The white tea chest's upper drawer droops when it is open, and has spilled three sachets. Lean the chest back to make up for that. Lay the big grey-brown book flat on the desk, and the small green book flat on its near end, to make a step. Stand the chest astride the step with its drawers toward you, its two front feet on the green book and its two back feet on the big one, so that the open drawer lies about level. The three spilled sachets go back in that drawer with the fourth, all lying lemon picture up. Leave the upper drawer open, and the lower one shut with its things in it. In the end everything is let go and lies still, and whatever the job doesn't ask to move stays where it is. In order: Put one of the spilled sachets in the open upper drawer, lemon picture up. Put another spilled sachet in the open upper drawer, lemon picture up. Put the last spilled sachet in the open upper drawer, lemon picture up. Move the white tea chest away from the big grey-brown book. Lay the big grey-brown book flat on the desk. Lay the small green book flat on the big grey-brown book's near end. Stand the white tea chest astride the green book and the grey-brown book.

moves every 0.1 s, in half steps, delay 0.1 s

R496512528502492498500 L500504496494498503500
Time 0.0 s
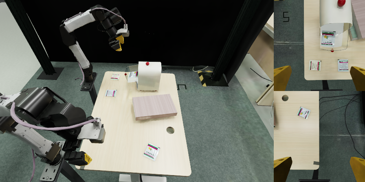C546 R464636305547588498496500400094 L474635483547588495493498400094

R493522557504486498500 L497506490490498505500
R490526573504482496500 L497508486486496505500
R489522577505484492500 L498508482482496506500
R489524577505484492500 L498508478478496506500
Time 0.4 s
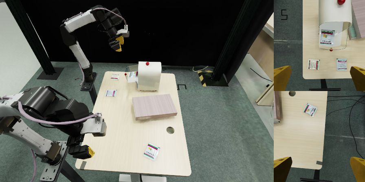C546 R463640315548588505507501400094 L474636482545589493495494400094

R489528579505486494500 L498510478477496508500
R493520555504492496500 L498508482482496506500
R492522553504492496500 L499506484482496506500
R493524559503490494500 L497506484480494506500
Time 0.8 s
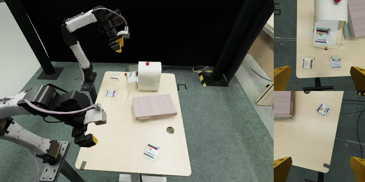C546 R461644327549586512518503402094 L473638480542590486498486401094

R488528573505486494500 L498508482478494506500
R490520553504494496500 L499506486482496506500
R490520551504494496500 L499506486480496506500
R493522559503492494500 L499506484480496506500
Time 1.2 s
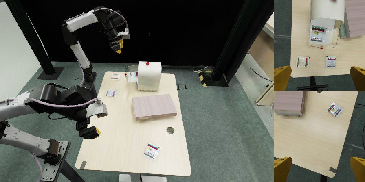C546 R460649340549585519529505404094 L473639477539590480501478403094

R490528573505488494500 L498504482478494506500
R492520551504492496500 L499504484480496506500
R492522551504494498500 L501504486480494506500
R495522559503490494500 L501504484479494508500
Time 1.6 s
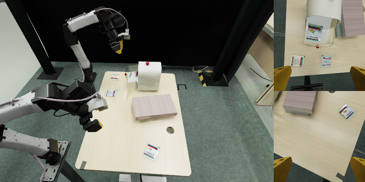C546 R459653351549583526538506408094 L473640475537589474504470405094

R490528573505486494500 L500504482479494508500
R492524551504492498500 L501502486482496506500
R492526551502492498500 L501498484480496504500
R495530563502490496500 L501498484478494506500
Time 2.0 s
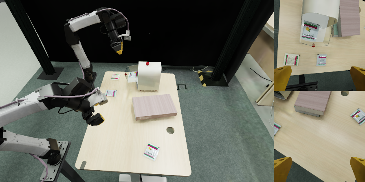C546 R457656360549581531546507411094 L473641474535588469506464407094

R492536575502486496500 L502498482477494508500
R494530551502492500500 L503498486482496506500
R494528551502492498500 L505494484482496504500
R493528563504490496500 L505492484480494504500
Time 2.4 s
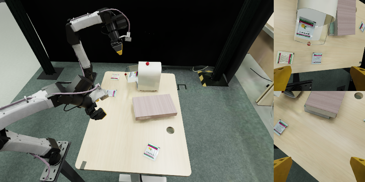C546 R456661371548580537554507416094 L473642471532587463510458410094

R491536577502484496500 L504492482476494504500
R492532551500490500500 L505492486480494504500
R492532553500490498500 L505490484480496504500
R491528563504488496500 L504490482480494504500
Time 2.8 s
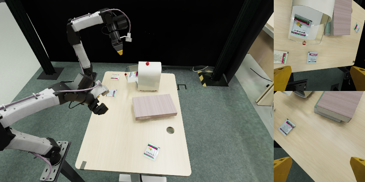C546 R455665382546578543561508421094 L473642469530585457514451414094

R489536577502484496500 L506490481478494504500
R490534551500488500500 L507488485482496504500
R492532553500488498500 L507488483480496504500
R491530563502486496500 L509486483478494504500
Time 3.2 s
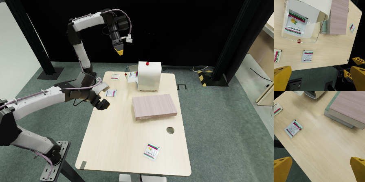C546 R454670395543576549568508428094 L474642467527582450519445419094

R487536581502480496500 L510482481478494502500
R489530557500484498500 L509482485482494502500
R491524559502484496500 L509482485480494502500
R492516573505482494500 L509480483478494502500
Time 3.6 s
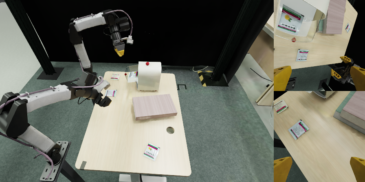C546 R453675403541575552573507432094 L474642465527580446522440423094

R489524587503478494500 L510478481476494502500
R492512567504482496500 L509480485482496502500
R496500575507482493500 L511480485480496502500
R497494587511480493500 L513476483480494502500
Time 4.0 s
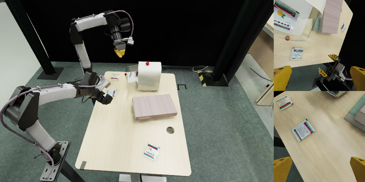C546 R452681412537575554579506438094 L475642463525576440526435428094

R495502603511476493500 L514474481478494502500
R490504575508480495500 L511474485482496500500
R491504577508480495500 L511472483480496500500
R493500587509478493500 L512472481478496500500
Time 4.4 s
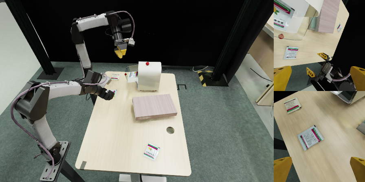C546 R452685424533573559584505446094 L476641461524573436530431434094

R495504603511476493500 L514470479476494502500
R491502577508480495500 L513472483482496500500
R493504577508480495500 L514470481480496500500
R498500589509478493500 L516468479480496500500
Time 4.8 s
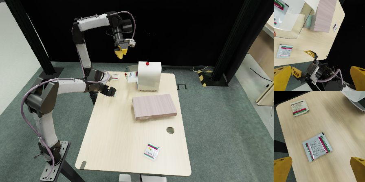C546 R452689437529571564589505455094 L477640459524568430535427441094

R499504604509476493500 L518468476476496502500
R493504579508480495500 L514470481480496500500
R493502579508480495500 L514468479480498500500
R498500589510480495500 L516466477480498498500
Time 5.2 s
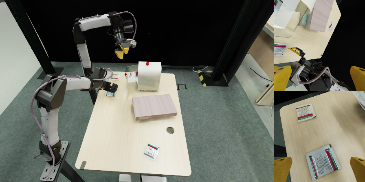C546 R453692447525570567592504461094 L478639457524564427540425448094

R501504602511478493500 L520464474478498500500
R495506577508482495500 L516468477482498498500
R492510575506480496500 L516466477480498498500
R495506587508480495500 L516466477478498500500
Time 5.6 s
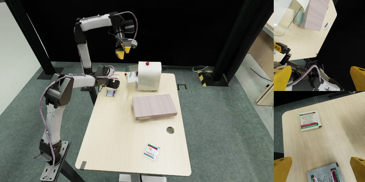C546 R454695459522568570595502468094 L480637455524559423543422454094

R496508593508478495500 L518464474478498500500
R490512573506482497500 L516468479480498498500
R487512561504482498500 L514466479482498498500
R489506557506484497500 L512468481484500497500
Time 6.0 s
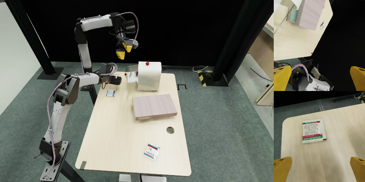C546 R456697470518566573597501475094 L482635453525554419546420461094

R491502557506484497500 L510470481484500497500
R490504549504486498500 L511472483486500497500
R487504541504488500500 L509474483488500497500
R487504535504490500500 L509476485488502497500
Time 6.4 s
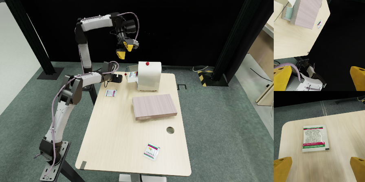C546 R457698477515565574598500480094 L483633451525550417549420466094

R487504533504490500500 L507476487490502495500
R487504531504490500500 L507476487490502495500
R487504531504490500500 L507476487490502495500
R487504531504490500500 L507476487490502495500
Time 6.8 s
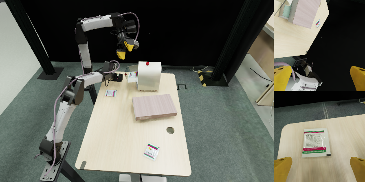C546 R457699480514564575598500482094 L484633451525549416550420468094

R486502525504492500500 L507478487491502493500
R486502519502492500500 L507478489493502493500
R485500515502494500500 L503480490494504495500
R485498515502494500500 L501482490494504495500
